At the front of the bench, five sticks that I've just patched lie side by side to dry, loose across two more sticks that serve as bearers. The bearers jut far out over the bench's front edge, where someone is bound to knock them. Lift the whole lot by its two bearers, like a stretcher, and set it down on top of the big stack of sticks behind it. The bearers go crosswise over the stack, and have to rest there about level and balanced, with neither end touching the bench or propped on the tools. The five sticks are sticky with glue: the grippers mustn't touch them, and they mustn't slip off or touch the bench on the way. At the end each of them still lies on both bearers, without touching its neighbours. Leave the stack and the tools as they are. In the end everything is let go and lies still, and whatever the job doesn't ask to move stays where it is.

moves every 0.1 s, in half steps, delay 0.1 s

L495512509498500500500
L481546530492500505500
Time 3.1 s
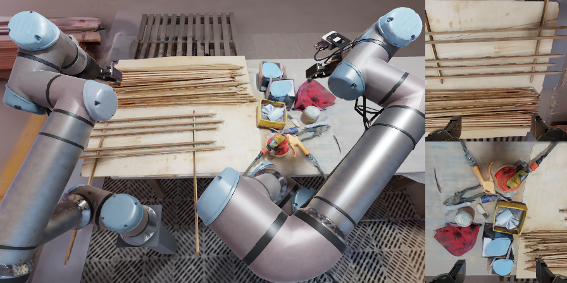C558 R594632396498588547400499498087 L412633391499589546400501496087

L458602558483498508500
L426668582471498511500
L386738592461498512500
L400702570467498509500
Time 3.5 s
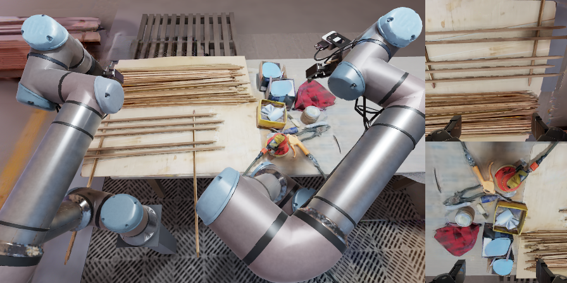C558 R594632396498588547400499498087 L406647399496592539400497496087

L371748553460500506500
L400686530472500503500
L372734511466500499500
L401680500474500499500
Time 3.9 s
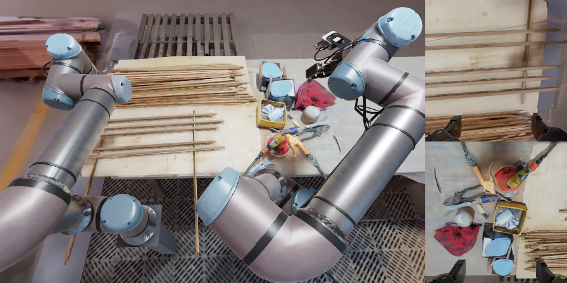C558 R594632396498588547400499498087 L394671405493596526400494496087

L377726476468498497500
L364756445465498493500
L390710449471498493500
L390718426471498491500
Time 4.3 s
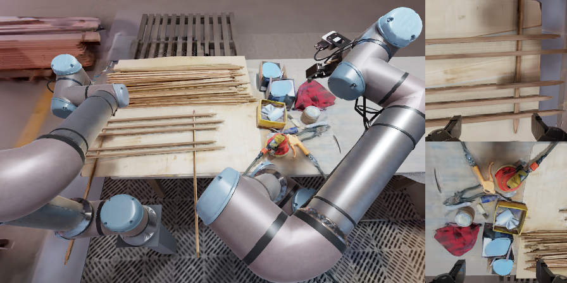C558 R594632396498588547400499498087 L380697404494599514400495496087

L405696417475498488500
L424662423479500490500
L448614441485500491500
L470570463491500495500
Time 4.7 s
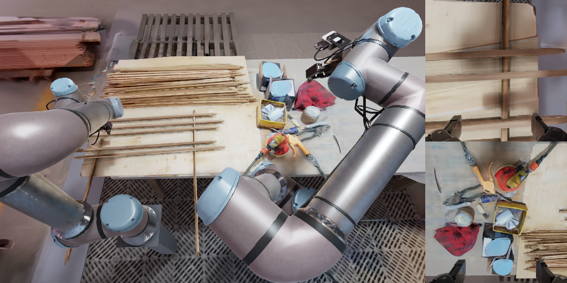C558 R594632396498588547400499498087 L367723394499600502400499496087

L484536479
L493518489
L497508494
L498504496
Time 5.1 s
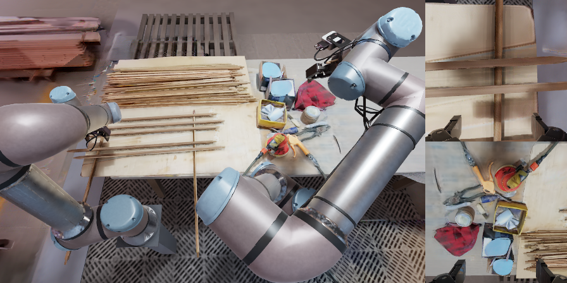C558 R594632396498588547400499498087 L365727391500600500400500496087

hold
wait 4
R498502504
R491510515496500502500
R479524532493498507500
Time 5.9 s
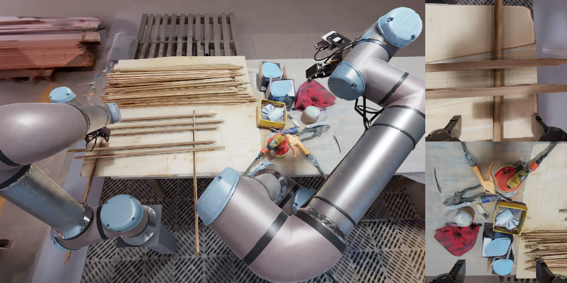C558 R594632397498588547400499498087 L365727391500600500400500496087

R463542554489498511500
R441562576483496514500
R415582595479496516500
R384606610474494517500
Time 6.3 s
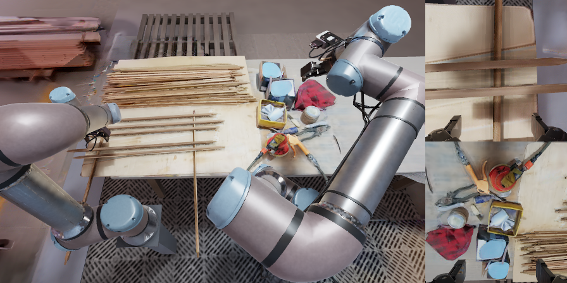C558 R590637402494590543400495497087 L365727391500600500400500496087

R349630617469494515500
R311656617465494513500
R342626588473496509500
R313642577470496505500
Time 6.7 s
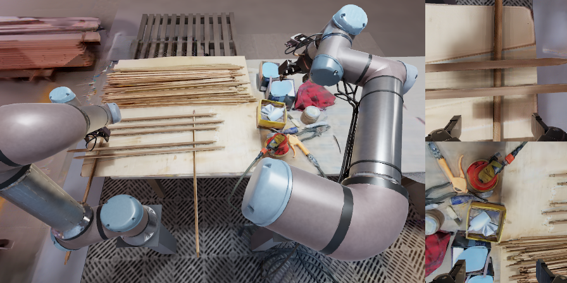C558 R574651416486594532401487496087 L365727391500600500400500496087

R285662561470496501500
R323632544476496500500
R290656529476496496500
R264676507475496492500
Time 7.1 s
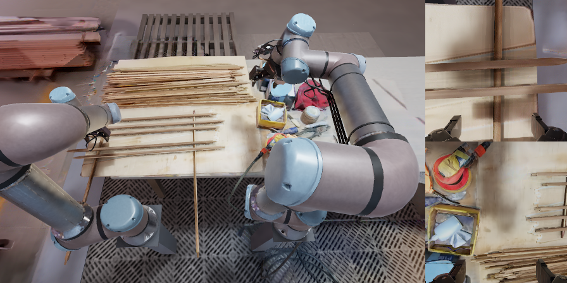C558 R548671424484597519401485496087 L365727391500600500400500496087

R307642499479496492500
R281664475479496490500
R339620476485498491500
R315642454485498489500
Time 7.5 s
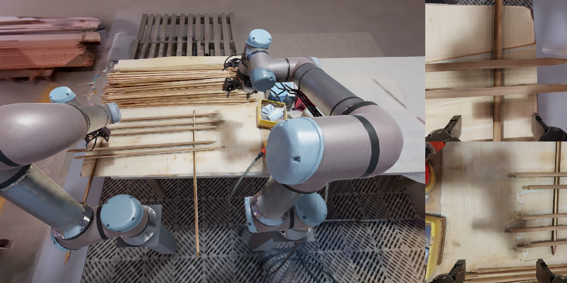C558 R523690424488599509401488496087 L365727391500600500400500496087

R300658431486496485500
R337630440489498489500
R329642420491496487500
R338640409490496485500
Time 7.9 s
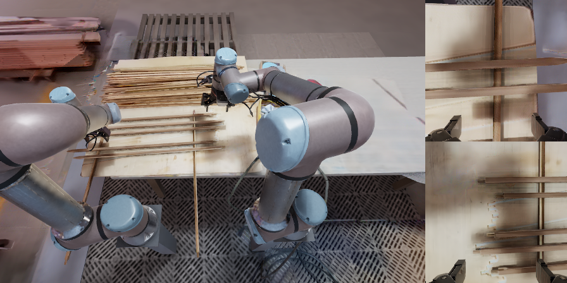C558 R504705418492600504400492495087 L365727391500600500400500496087

R346640401492496485500
R366626405495496486500
R398598422497498490500
R434564446497498494500
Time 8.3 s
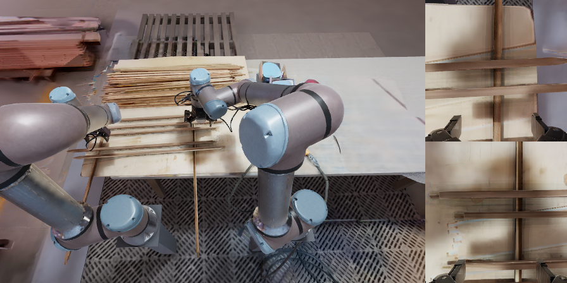C558 R484722406498600500400498494087 L365727391500600500400500496087

R461538468
R480520484
R491510493
R496504498
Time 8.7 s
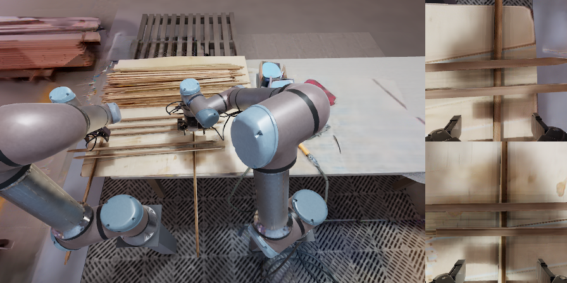C558 R480727402499600500400499493087 L365727391500600500400500496087

R498502500
hold
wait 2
R500502500502500498460 L500502500500500500460
R500504498502502498460 L500504500500500500460
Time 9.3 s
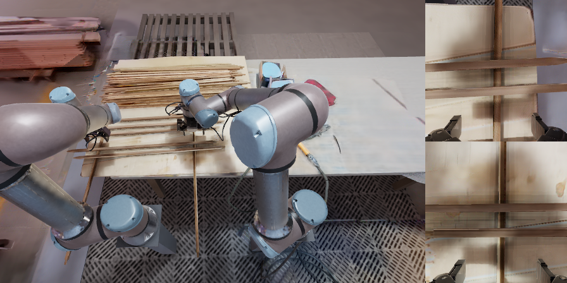C558 R479727402500600500400500493087 L365727391500600500400500496087

R500506498502502498460 L500506500500500500460
R500506498 L500508500
R500508498500500500460 L500508500500500500465
R500508496500500500473 L500510498500500500479
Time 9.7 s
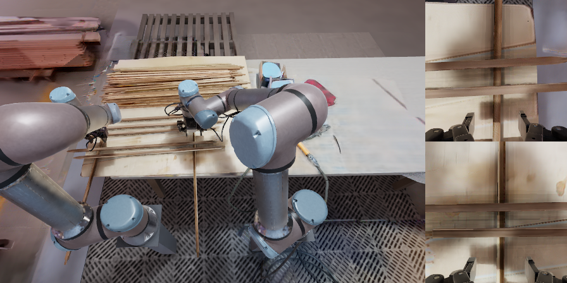C558 R479728402500600501400500494057 L365728391500600500400500496053

R500510496500500500487 L498510498500500500490
R500510496500500500490 L498510498500500500490
R500510496500500500495 L498510498
R502510496 L498508496
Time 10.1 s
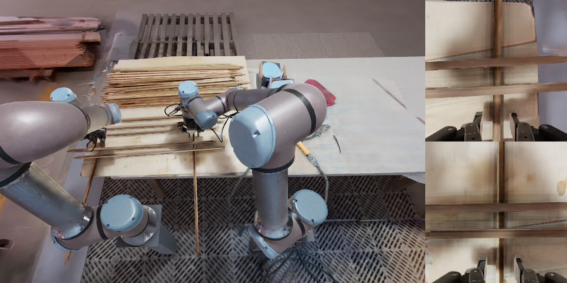C558 R479729402500600501400500494037 L365729392500600500400500496037

R502510496 L498508496
R502508496 L498508496
R502508496 L498510496
R500508496 L500510498
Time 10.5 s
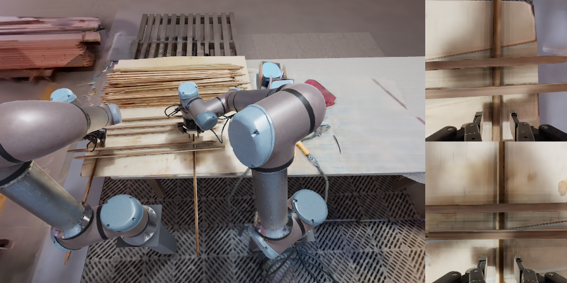C558 R479729401500600501400500494037 L365729391500600500400500496037

R500510496 L500510498
R502510498 L500510498
R502510498 L500510498
R502510498 L500510498
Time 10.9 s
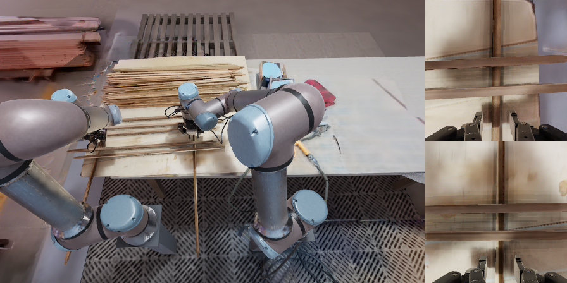C558 R479731401500600501400500494037 L365730392500600500400500496037

R502510498 L500508496
R502510498 L500508496
R502510498 L500508496
R502510498 L500510498
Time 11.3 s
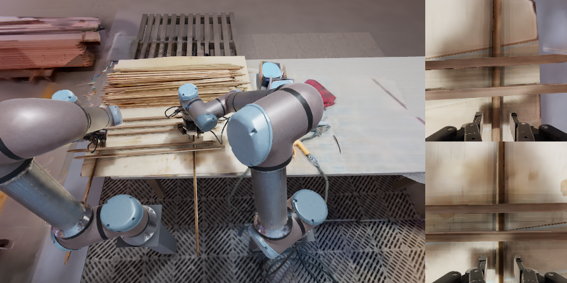C558 R479731401500600501400500494037 L365731391500600500400500496037

R502508498 L500510498
R502508498 L500510498
R502508498 L500510498
R502510498 L500508496
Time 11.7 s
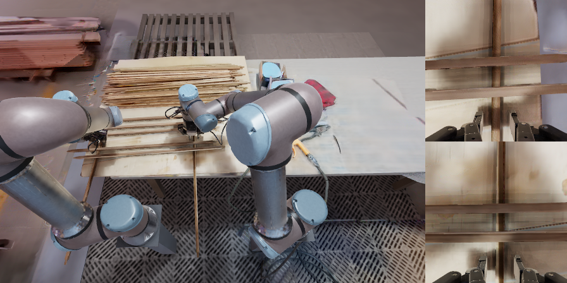C558 R479732401500600501400500494037 L364732392500600500400500496037

R502510498 L500508496
R502510498 L500508496
R502510498 L500510496
R502510498 L500510498
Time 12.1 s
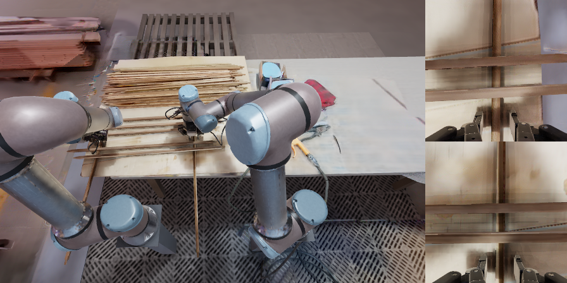C558 R479733401500600501400500494037 L364733391500600500400500496037

R502510498 L500510498
R502508498 L500510498
R502508498 L502508498
R502510498 L502508498
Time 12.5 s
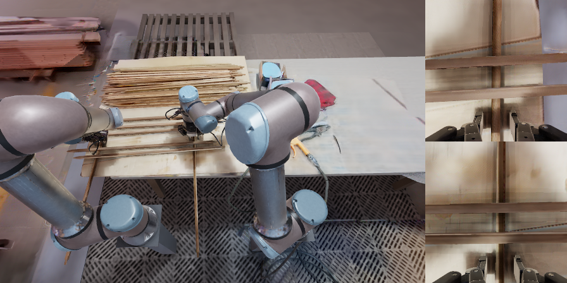C558 R479734401500600501400500494037 L364734392500600500400500496037

R500500500 L500500500
hold
R500498498 L500498500
R502496498 L500496500
R502494498
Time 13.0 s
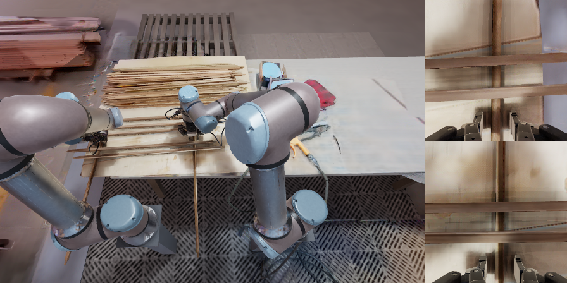C558 R478734401500600501400500494037 L364734392500600501400500496038

R502494498
R500492500 L500494500
R500490500 L500492500
R500490500502500500463 L500492500502500500462
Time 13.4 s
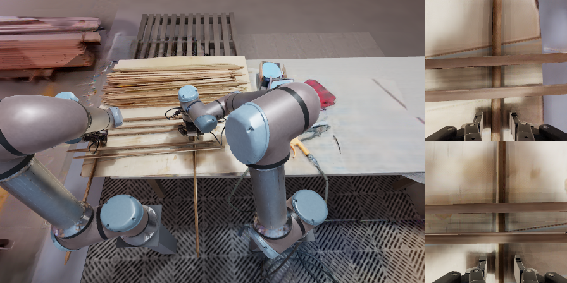C558 R479734401500600501400501494037 L364734392500600500400500496038

R500492500502500500463 L500494500502500500462
R500494500502500500463 L500496500502500500462
R500496500
R502496500500500502472 L500500498500500500477
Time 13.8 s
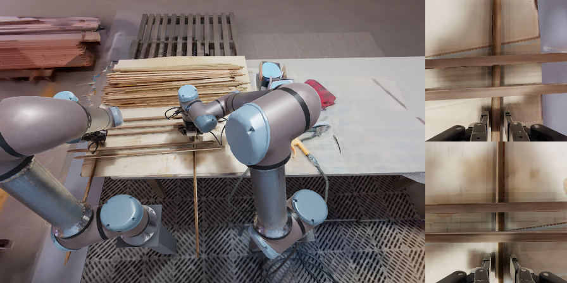C558 R479733401501600501400501494020 L364733392500600501400500496017

R502498498500500502486 L500502498500500500489
R502498498500500502488 L500502498500500500489
R500500500500500500488 L500502500500500500489
R500500500500500500488
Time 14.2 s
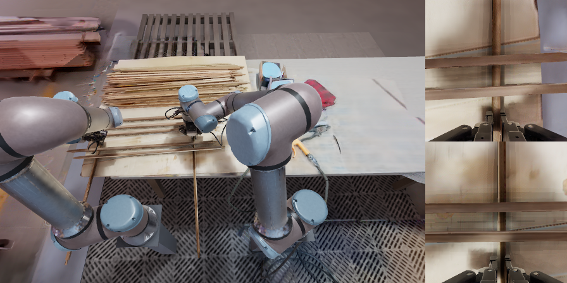C558 R479733401500600502400500494011 L364733392500600501400500496011

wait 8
R500496500 L500494500
R500488500 L500488500
R500476502 L500474502
R498462504 L500462504
R498444516 L498444518
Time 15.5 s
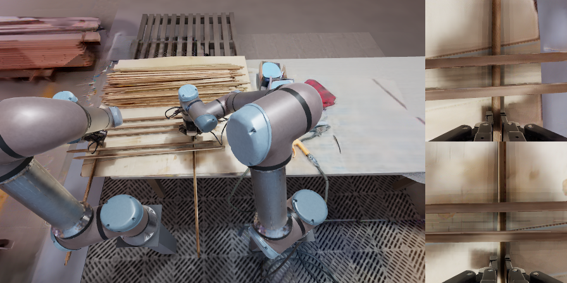C558 R479732401500600501400500494011 L365732391500600501400500496011

R494434525 L495434527
R492424543 L492424545
R492420557 L492418559
R489418573 L489418573
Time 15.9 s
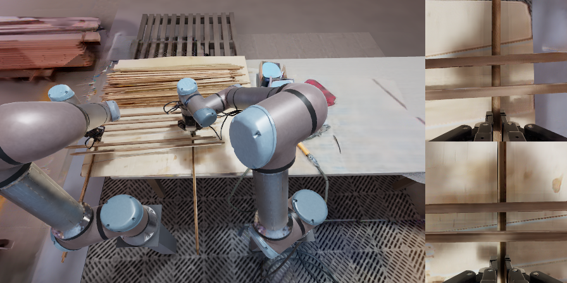C558 R478724405500600501400500494011 L364724395500600501400500496011

R488418584 L488418586
R489424590 L489422590
R489432592 L489430592
R492440585 L490438585
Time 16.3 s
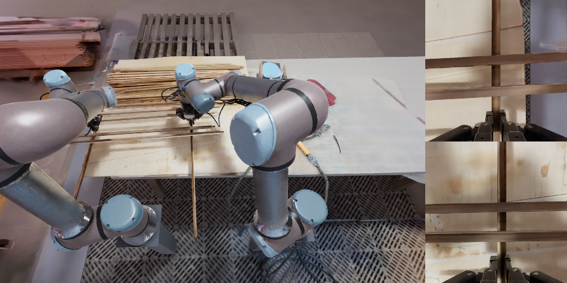C558 R476714415500600502400500494011 L362714405500600501400500496011

R494448579 L494446579
R495460569 L495458569
R496470561 L496468563
R497480551 L497478553
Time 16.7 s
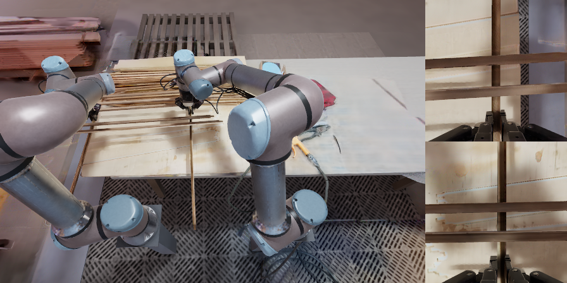C558 R475708424500600502400500494011 L361709414500600501400500496011

R499486548498500500490 L499484550
R499492546 L499490548
R499494548 L499492548
R499496548 L499494550
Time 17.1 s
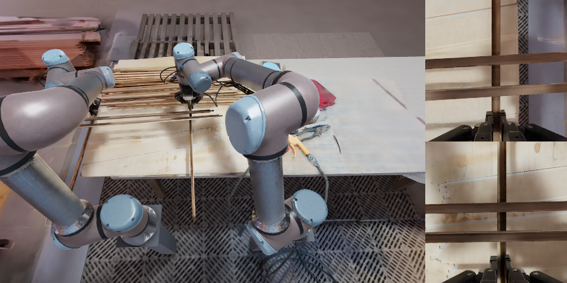C558 R475707429500600501400500494011 L361707419500600501400500496011

R501496548 L501494550
R501498548 L501496550498500500490
R501498550 L501496552
R501500550 L501498552
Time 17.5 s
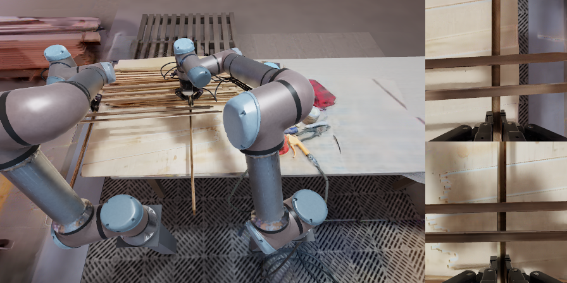C558 R475706435500600501400500494011 L361707425500600500400500496011

R501500550 L503498552
R503500550 L503498552
R502500544 L503498546
R502500544 L503498546
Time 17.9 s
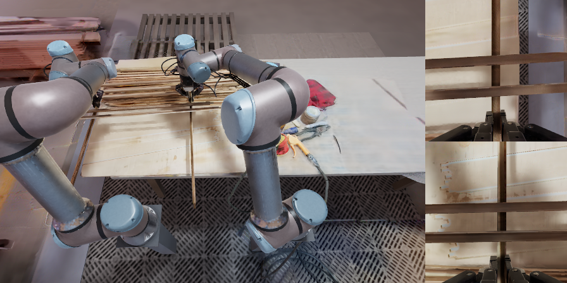C558 R475706441500600501400500494011 L361707430500600500400500496011

R505500546 L505498546
R505502548 L505498548
R505502550 L507498550
R507502550 L507500552
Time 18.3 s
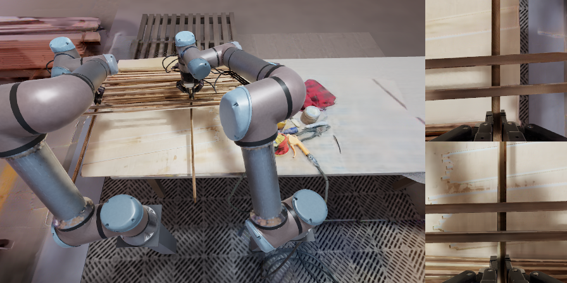C558 R475706446500600501400500494011 L361707436500600500400500496011

R507502550 L507500552
R507502550 L507500552
R506502540 L506500542
R506502540 L506500542
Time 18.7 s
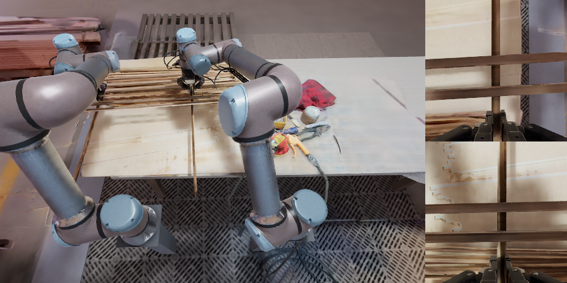C558 R476707452500600501400500494011 L362707442500600500400500496011

R506502542 L508500541
R508502543 L508500545
R509502547 L511500547
R511502547 L511500549
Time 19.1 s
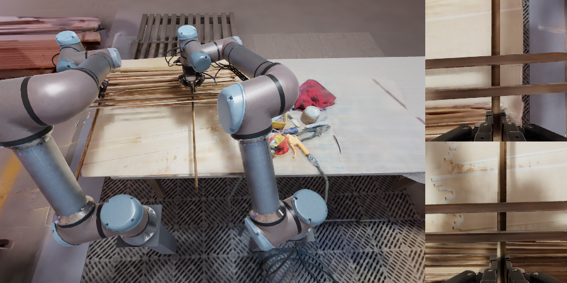C558 R477707457500600501400500494011 L362707447500600500400500496011

R511502549 L511500551
R511502549 L511500551
R510502539 L510500541
R510502539 L512500541
